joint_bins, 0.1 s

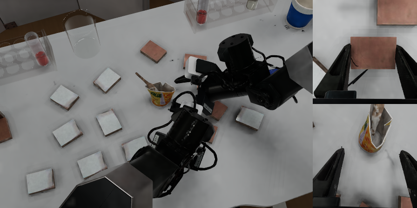R joints 18 132 -53 -35 37 -29, 409 -95 41, 36 74 -56, 90 -44 0, 71. L joints -55 132 -76 3 7 -13, 296 -60 29, 39 -35 -85, -66 -75 1, 56. Camera 78 73 741, 42 -14 -90, -32 -95 0

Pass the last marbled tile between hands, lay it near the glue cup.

128 128 128 128 128 128 195 128 129 129 126 128 128 39
